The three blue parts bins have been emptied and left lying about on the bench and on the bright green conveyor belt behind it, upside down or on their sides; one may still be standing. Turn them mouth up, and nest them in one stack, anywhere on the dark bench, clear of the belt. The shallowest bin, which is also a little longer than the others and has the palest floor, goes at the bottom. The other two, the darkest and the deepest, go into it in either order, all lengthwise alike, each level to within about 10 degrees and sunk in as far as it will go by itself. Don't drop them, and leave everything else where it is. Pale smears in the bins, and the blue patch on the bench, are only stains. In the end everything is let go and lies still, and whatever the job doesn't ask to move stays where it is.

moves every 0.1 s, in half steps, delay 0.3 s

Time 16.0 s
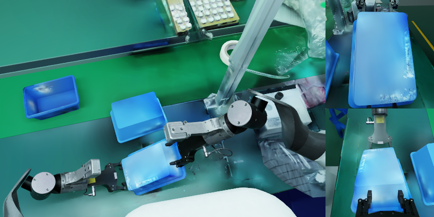C564 R504672295434574487479499598051e620630272 L470706286583552520523500403044e399640201

R490496488 L513488496
R490496488 L513488498
R490496488 L511488498
R488496488496498501500 L511488498
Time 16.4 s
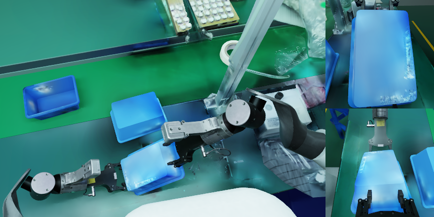C564 R503671294434574487478498598051e619631273 L470706286583552520523500403044e399640201

R492498488 L511488498
R496502489 L513488498
R498504489 L513488498
R498504489 L513488498
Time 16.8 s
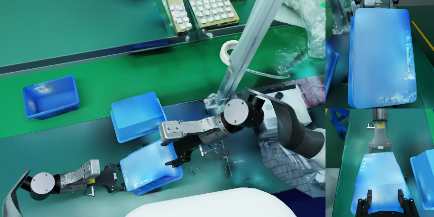C564 R501669294434573486478499598051e618632274 L470706286583552520523500403044e399640201

R498504489 L513488498
R498504489 L513488498
R498504491 L513488498
R498504491 L513488498
R498504489 L513488498
R490498488 L511488498
R480490486 L509488498
R472486484498498502500 L507488497
R472486486 L504488499
R474488487 L504488499
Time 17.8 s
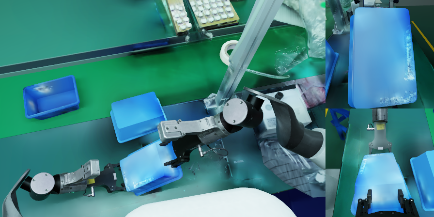C564 R500668294434574486478499598051e617632275 L470706286583552519523500403044e399640201

R472490486498498502500 L502488498
R472490486 L500488500
R474492487 L500488500
R474492487 L498488502
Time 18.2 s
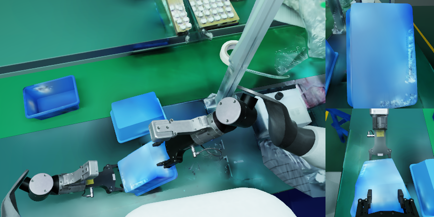C564 R494664292433572486478499598051e612635278 L469706285583552519523499403044e398639201

R483496491 L500488502
R483498493498500502500e489496512 L498488502
R477498493e485496515 L496490501
R475496491 L492490500
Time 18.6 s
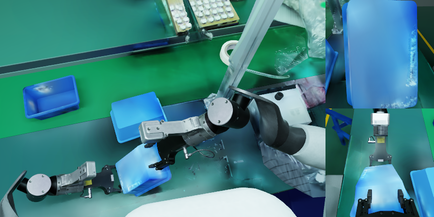C564 R489662290432572485477499597051e607637281 L468706284583552519522499403044e398639200

R473496491 L490490500
R483498493 L493492503
R483500495 L491490502
R477500493498500500500 L488488500
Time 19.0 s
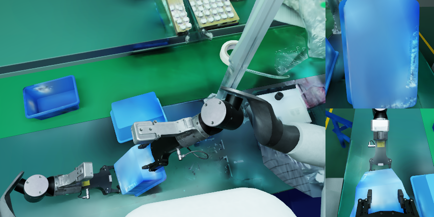C564 R484660289431571485478499597051e604637284 L466705284584551519522499402044e398638200

R473498493 L484488499
R473500493e480496517 L484488499
R483502495500500500500e491488515 L487490502
R487502495 L487484502
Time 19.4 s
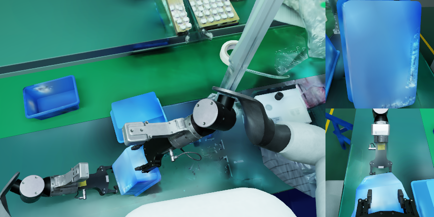C564 R480659288431571484477499597051e599638286 L463705283584551519522499402044e397637199

R483502495 L484476499
R477502493 L482470499
R479504494498500500500 L484468499
R479506494e486494511 L485464501
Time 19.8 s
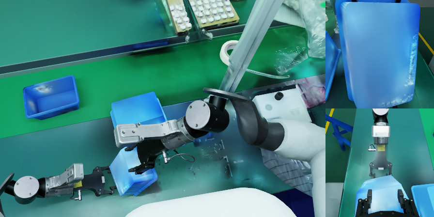C564 R476658287430570485478499597051e596638288 L460703282584552519523499403044e395634199

R487510495e493488513 L495468503505500495500
R489514496 L507460507507502495500
R483516493496500497500 L512450511507502495500e487474504
R480518490 L516442513507502493500e485470503
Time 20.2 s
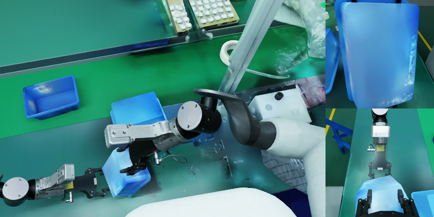C564 R471657286429569485478498597051e591638290 L455701281583553518523497403044e393629198

R482522490e482496511 L522436514510504492500
R485528493497502493500e486490511 L528430516510504490500
R489538496498502491500 L525426517512504488500
R489546496496502489500 L525420519514504489500
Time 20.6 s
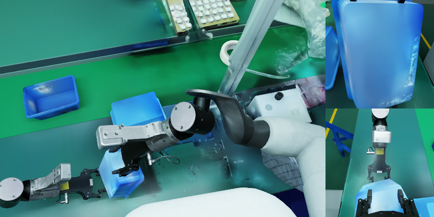C564 R465654285427566484477498597051e588638292 L453699279581556518524496403044e391625197

R500500500500500500500 L500500500500500500500
R500500500 L500500500
R500502500 L502496502
R496498499 L495496503
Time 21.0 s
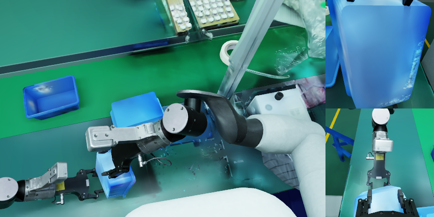C564 R461651284425564484476496597051e585637294 L451697279580557518525495403044e390622197

hold
hold
hold
hold
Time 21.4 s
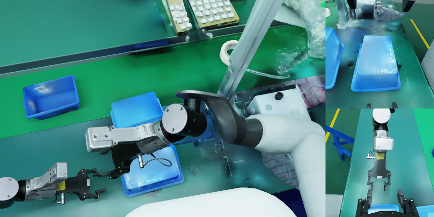C564 R461652283426565484476497597051e585637294 L451697279581556517524495403044e390622197

hold
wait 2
R500488500500500502460 L506502503
R500476500500500502460 L513504507502500498500
R498468498500500500461 L519504506
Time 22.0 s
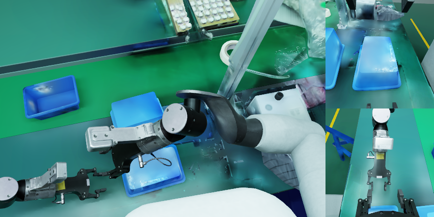C564 R461652284426565484476496597051e584637294 L451696279581556518524495403044e390622197

R498466498500498500480e496472520 L519504506503498496500
R498466498502498502494e502466521 L521504506503500494500
R501470504 L522506504
R500470500 L519506506503500496500
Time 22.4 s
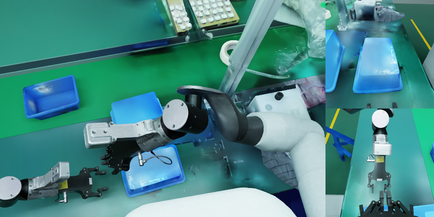C564 R461647283425564483476498597000e583635295 L454697281581555519525497403044e391624198

R498470500 L517506507
R498480500e505468515 L511506504
R498482500e509460518 L511504504501500496500
R501484504 L511504504
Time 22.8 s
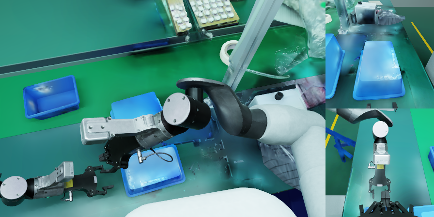C564 R462641284425565484476496597000e583630298 L458697282583552520524498403044e392627198

R500480502 L514504503503500496500
R500480500 L511504504
R498482500e508462514 L512506502
R498484500e511454514 L512506502500498498500
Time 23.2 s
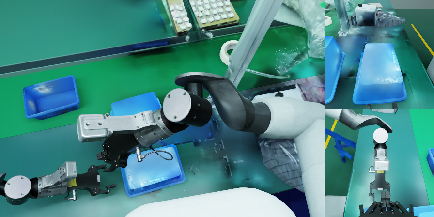C564 R462638284425565484476496597000e584625301 L460698283584550520524499403044e393630198

R503488507 L510504502
R502488502 L510504500
R500488500e507466507 L510504500500500498500
R498488500e510458510 L510504502
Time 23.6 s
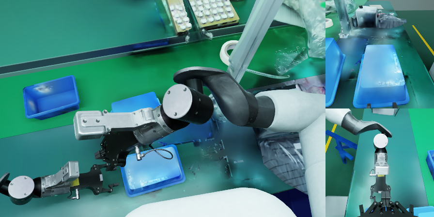C564 R461634284425564484476496597000e584619303 L461698284584549522525499403044e394631199

R501492506 L508504502
R502492502 L506504501
R500490500e507466505 L508504502500500498500
R500490502e509456506 L508502502
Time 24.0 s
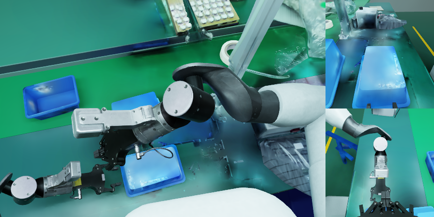C564 R461632284425564484476496597000e586614304 L463698284585548522525500403044e394632199

R501492506 L508502502
R500492502 L508504502502500498500
R500490500e506468503 L508504502
R500490500e507460503 L508504502
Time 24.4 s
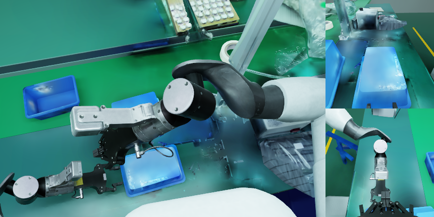C564 R461630284425564484476496597000e587608305 L464699285585547522525500403044e395633199

R501492506 L506504501
L504502501
hold
hold
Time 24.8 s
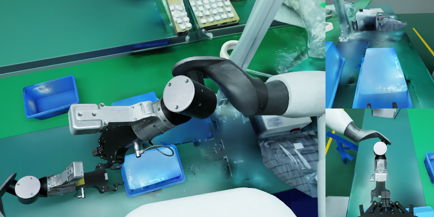C564 R461628284425564484476496597000e588604305 L465699285586546522525501403044e395634199

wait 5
R501502504498502502500e504506499
R502510521497504506500e516518493
R508522542494508509500e529534485
R519538561492512511500e545548476
R533558574494514511500e558558464
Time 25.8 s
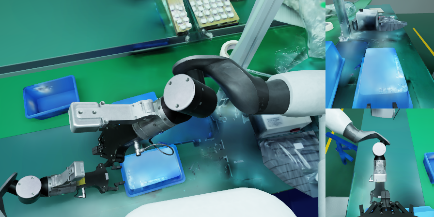C564 R461629285424563485477496597000e590605304 L465699285586546522525500403044e395634199

R550580577495514507500e566562454
R572606571495512503500e572558443
R590628560498510498500e576552431
R610648540500506490500e576540425
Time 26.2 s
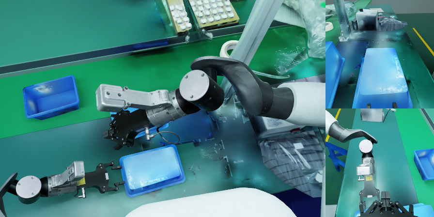C564 R467639300418556490485497599000e600614297 L465699285586546522525500403044e395634199

R625656516501500484500e572528422
R638658492500494478500e566514423
R642652472499490473500e558502430
R636636459497488473500e549494438
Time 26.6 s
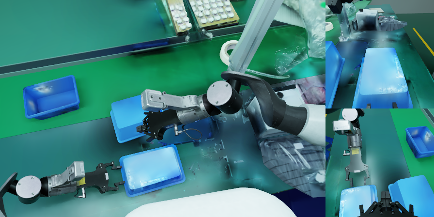C564 R485662309419559494488495599000e612622286 L465699285586546522525500403044e395634199

R621610454497488475500e539490448
R595580459496490481500e528490463
R559546471496494487500e517492477
R525518488499498494500e506496491
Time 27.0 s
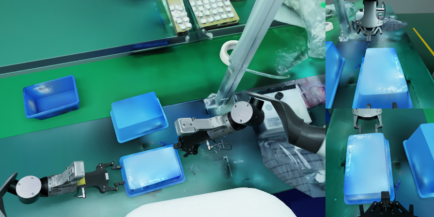C564 R515693303434574487478497598000e624622272 L465699285586546522525500403044e395634199

R505504495
hold
hold
hold
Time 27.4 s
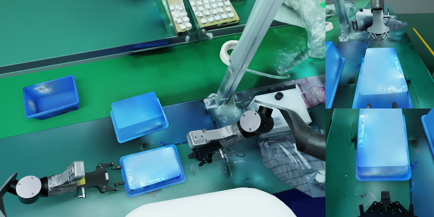C564 R522698299438577485476500597000e627621269 L465699285586546522525500403044e395634199

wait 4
L504500501
L508500502
L510500502
L509500504
L506500503
L506498503
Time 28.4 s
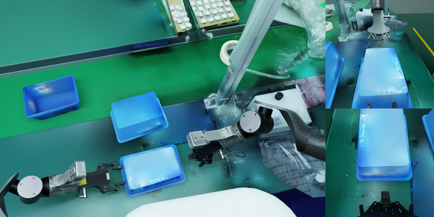C564 R522699299438577485476500597000e627621269 L466699285586547522525500403044e396635199

L507498503
L511498504
L512500502
L508500502
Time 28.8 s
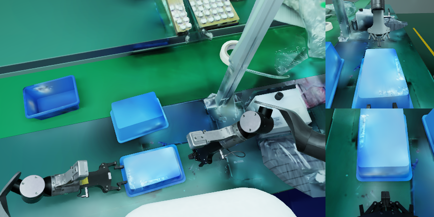C564 R522699299438577485476500597000e627621269 L468699286586547522525500403044e396636200

L508498502
L507498503
L509498504
L509500504
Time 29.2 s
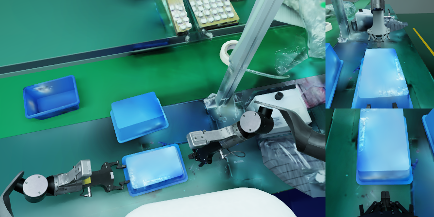C564 R522699299438577485476500597000e627621269 L469699286586547522525500403044e397636200

L508500502
L508498502
L509498504
L511498504
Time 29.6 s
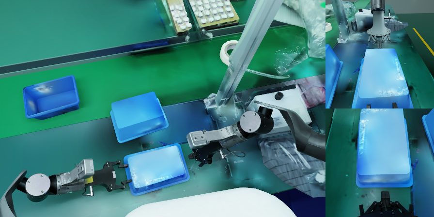C564 R522699299438577485476500597000e627621269 L471699286586547522525500403044e397637200

L509500504
L508500502
L508500502
L508498502
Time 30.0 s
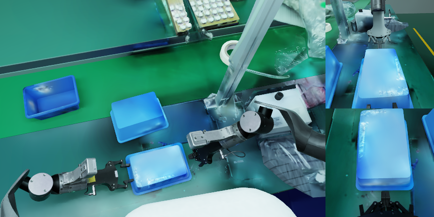C564 R522699299438577485476500597000e627621269 L473699287586547522525500403044e397638201

L509498504
L509498504
L508498502
L508500502
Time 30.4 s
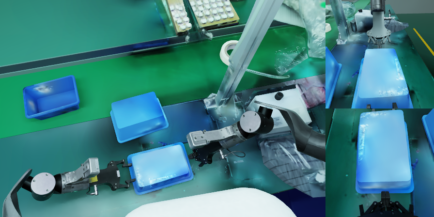C564 R522699299438577485476500597000e627621269 L474699287586547522525500403044e398639201

L509500504
L511500504
L509498504
L508498502
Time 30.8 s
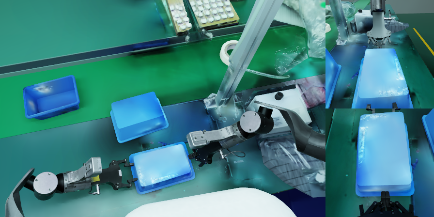C564 R522699299438577485476500597000e627621269 L476699288586547522525500403044e398640201

L508498502
L510500502
L510500502
L500500500
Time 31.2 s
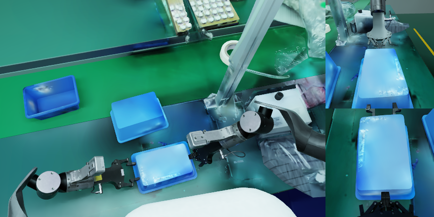C564 R522699299438577485476500597000e627621269 L478699288586547522525500403044e399640202

L500500500
hold
hold
hold
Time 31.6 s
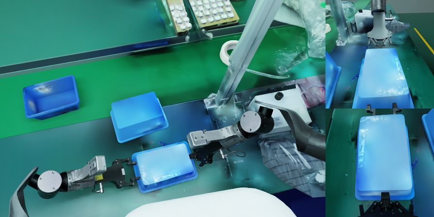C564 R522699299438577485476499597000e627621269 L478700288585547522525500403044e399641202

R496496499
R492494498500496502500 L500498500501498496500
R489484496 L498498500
R486474499 L496498497
R484468497 L494498497
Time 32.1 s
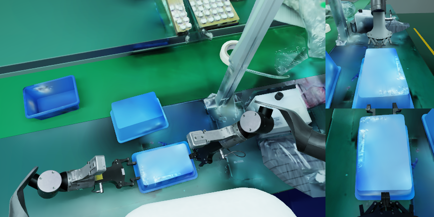C564 R522699299438577484475500597000e627621269 L477699289586546523526501403044e399641202

R484468497 L495498495
R485468495 L495498495
R485468495 L495498495
R488472500 L491500496
